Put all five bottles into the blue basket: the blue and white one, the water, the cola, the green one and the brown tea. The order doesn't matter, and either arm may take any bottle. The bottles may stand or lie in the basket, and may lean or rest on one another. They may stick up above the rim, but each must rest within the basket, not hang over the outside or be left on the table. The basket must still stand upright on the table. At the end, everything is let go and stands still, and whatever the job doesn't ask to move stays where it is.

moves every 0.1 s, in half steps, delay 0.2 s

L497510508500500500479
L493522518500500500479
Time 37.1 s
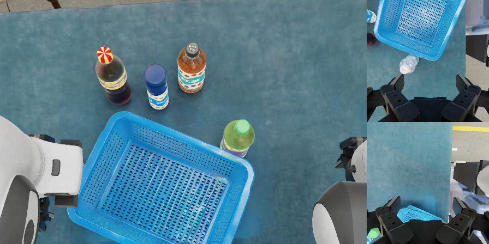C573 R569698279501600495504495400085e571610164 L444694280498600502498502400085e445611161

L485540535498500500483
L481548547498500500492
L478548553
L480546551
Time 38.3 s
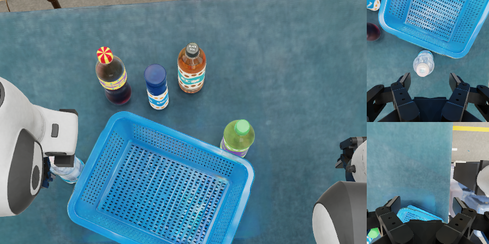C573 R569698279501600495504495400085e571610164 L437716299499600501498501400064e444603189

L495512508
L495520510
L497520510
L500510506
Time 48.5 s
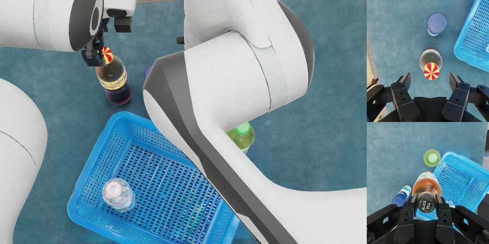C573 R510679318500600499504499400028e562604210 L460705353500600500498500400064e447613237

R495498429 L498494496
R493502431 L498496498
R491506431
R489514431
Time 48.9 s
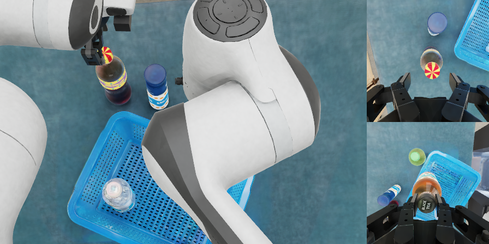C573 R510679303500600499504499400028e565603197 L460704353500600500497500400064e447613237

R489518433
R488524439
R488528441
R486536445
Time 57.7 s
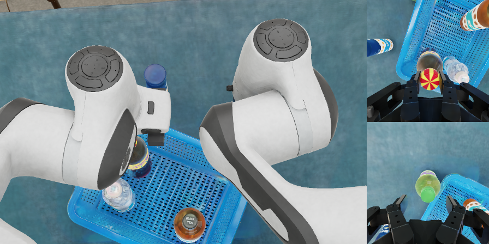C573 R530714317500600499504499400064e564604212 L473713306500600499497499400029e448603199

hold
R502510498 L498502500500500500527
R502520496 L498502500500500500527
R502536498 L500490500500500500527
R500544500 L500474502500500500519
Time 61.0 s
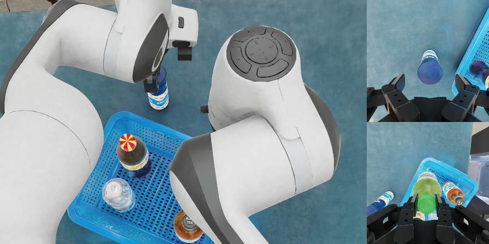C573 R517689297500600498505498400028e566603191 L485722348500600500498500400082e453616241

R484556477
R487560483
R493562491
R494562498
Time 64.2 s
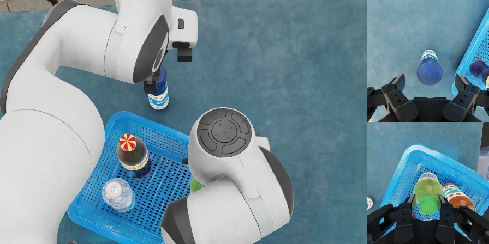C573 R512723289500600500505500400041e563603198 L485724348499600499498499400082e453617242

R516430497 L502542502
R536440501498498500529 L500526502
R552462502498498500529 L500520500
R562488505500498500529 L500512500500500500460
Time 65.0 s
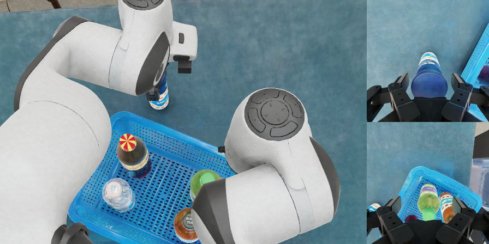C573 R527710291500600499506499400084e567604187 L485736348499600499498499400065e454620246

R560476500500496500500 L500472500500500500460
R552474502 L502444494500500500460
R550474502 L507426492500500498460
R536480501 L509434489500500498460
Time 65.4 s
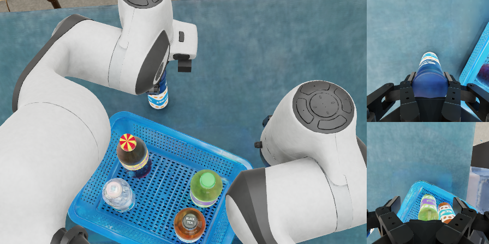C573 R540707292500600499507499400085e569604183 L485733348499600500498500400044e454619245

R530480500 L509442483
R528480500 L514444479
R532478500 L518436475
R532478500500498500500 L518436467
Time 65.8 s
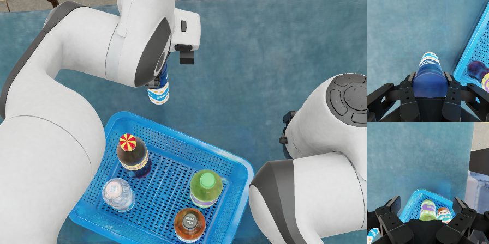C573 R548703293500600499507499400085e570605180 L486720346499600500497500400044e453615238

R530478500 L519446463
R524482500 L521454453
R520484499 L524452450
R508492499 L520458443
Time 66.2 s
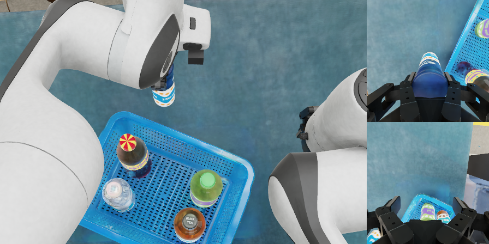C573 R554699293500600500508500400085e571605178 L490708339499600500497500400044e453610230

R502496498 L518466441
L515476435
L513482433
L509492430
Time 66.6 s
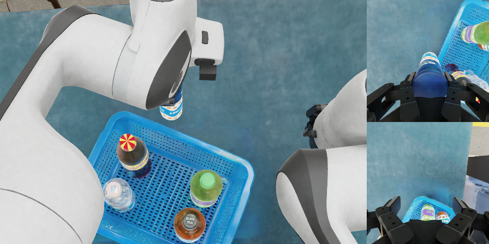C573 R556698293500600499508500400085e571605178 L494701328499600500497500400044e453606220

L505500430
L501514434
L497522436
L494536443
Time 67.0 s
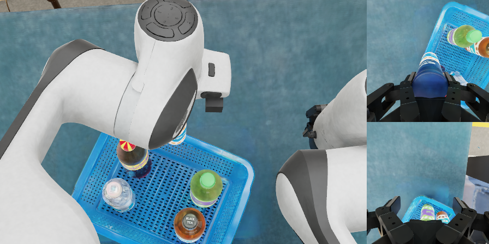C573 R556698293500600499508499400085e571605177 L495700314499600499497499400044e451604208

L494544449
L495552462
L494556467
L496560478
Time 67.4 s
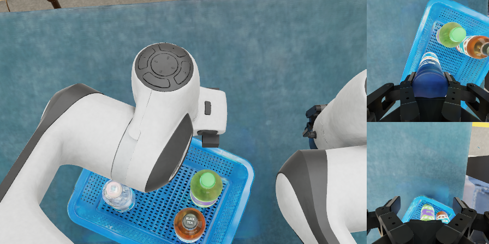C573 R556698293500600499508499400085e571605177 L494708303499600499497499400044e450603200

L497562484
L500536494
L502530498
L502528500
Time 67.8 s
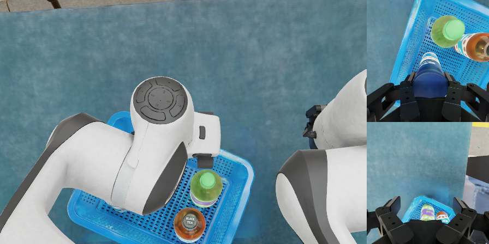C573 R556698293500600499508499400085e571605177 L493721298499600499497499400044e451603201

L500536498
L500534500
L500520502
L500518502
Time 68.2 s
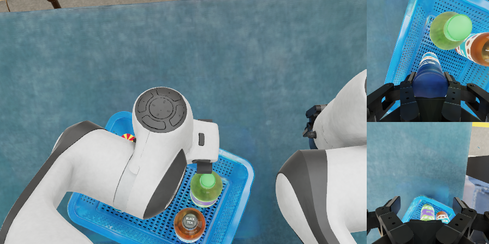C573 R556698293500600499508499400085e571605177 L493727297500600499497499400044e451603205

L500516502
L500512502
L500510502
L500512500
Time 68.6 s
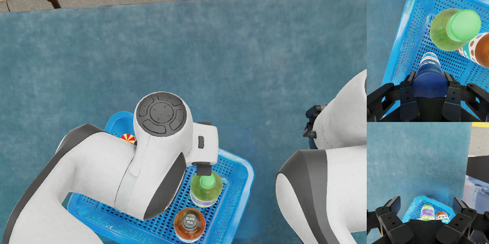C573 R556698293500600499508499400085e571605177 L493732297500600499497499400044e452604208

L500510502
L500506502
L500504502
hold
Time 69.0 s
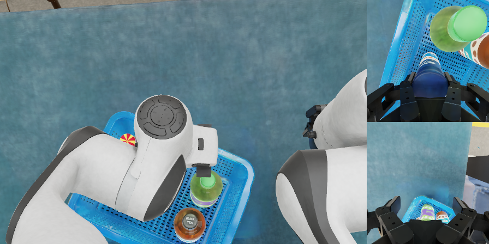C573 R556698293500600499508499400085e571605177 L493734297500600500497500400044e452604210

hold
hold
hold
hold
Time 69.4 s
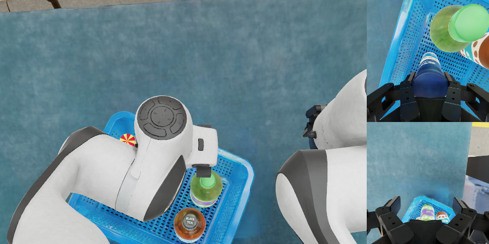C573 R556698293500600499508499400085e571605177 L493735297500600500497500400044e453604210

hold
hold
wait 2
L500500500500500500526
L500500500500500500526
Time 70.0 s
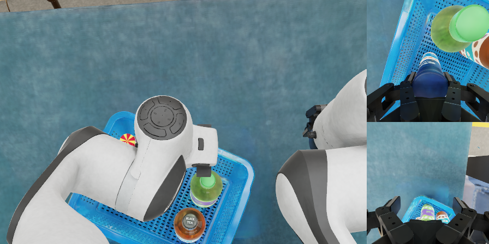C573 R556698293500600499508499400085e571605177 L493734298500600500497500400044e453604210

L500500500500500500526
L500500500500500500519
L500502498498500500510
hold
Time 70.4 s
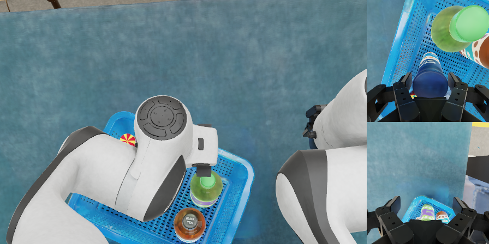C573 R556698293500600499508499400085e571605177 L493734298500600500497500400064e453604210

hold
hold
hold
hold
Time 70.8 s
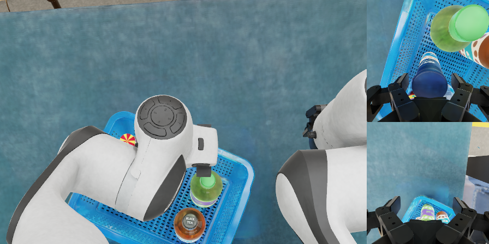C573 R556698293500600499508499400085e571605177 L493734298500600500498500400070e452604209

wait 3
L500486502
L498472502
L492442499
L486420499
L476414500500500500515
L470420502500500500515
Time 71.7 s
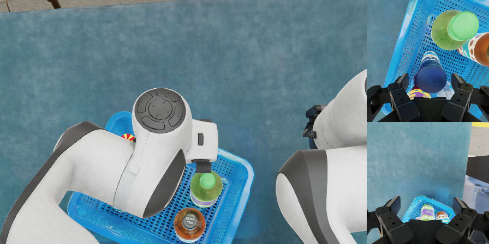C573 R556698293500600499508499400085e571605177 L492727298500600500497500400070e451603205

L470436502500500500512
L476442502
L482452501
L484458501
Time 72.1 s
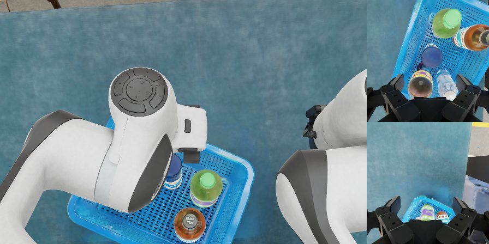C573 R556698293500600499508499400085e571605177 L487712299500600500497500400085e449603195

L490470499
L492476499
L496488498
L496496500
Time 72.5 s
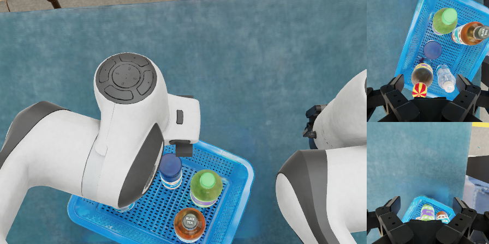C573 R556698293500600499508499400085e571605177 L484703300500600500497500400085e448603191

hold
hold
hold
hold
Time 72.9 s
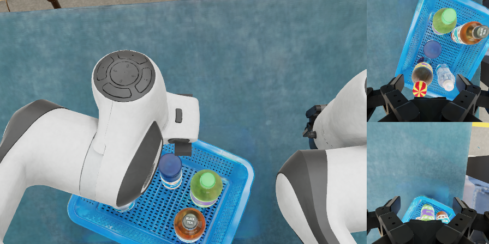C573 R556698293500600499508499400085e571605177 L484702300500600500497500400085e448603191

hold
hold
hold
hold
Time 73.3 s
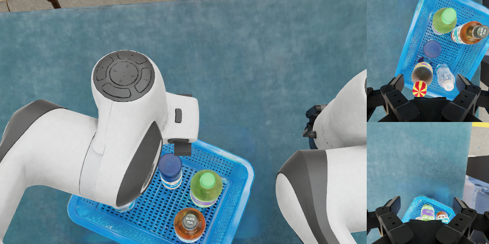C573 R556698293500600499508499400085e571605177 L484702300500600500497500400085e448603191

hold
hold
hold
hold
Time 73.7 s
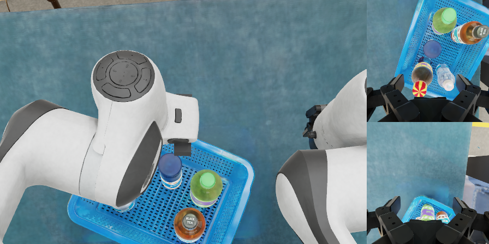C573 R556698293500600499508499400085e571605177 L484702300500600500497500400085e448603191

done
